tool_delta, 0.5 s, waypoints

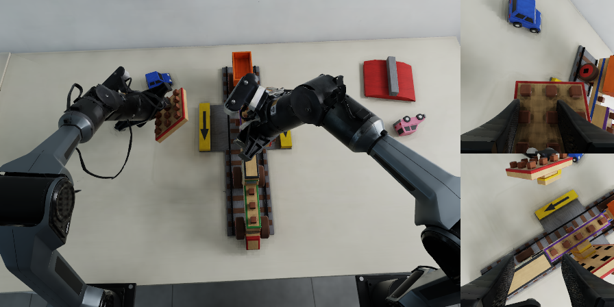R 32 617 348, -44 87 24, 49 1 87, 57. L -180 717 471, 34 79 50, 77 -54 34, 45. Camera 827, 0 90 43, 100 0 0

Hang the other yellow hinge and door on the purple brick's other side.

R497500497499499500501 L477532487493483457455
